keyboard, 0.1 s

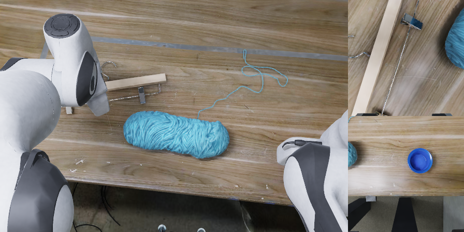R 300 747 186, -1 100 -3, 99 0 -10, 78. L -219 885 429, -1 100 0, 46 0 -89, 46. Camera 1040, 0 93 37, 100 0 0

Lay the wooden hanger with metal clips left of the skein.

L> a1 f11 w9 e2 z2
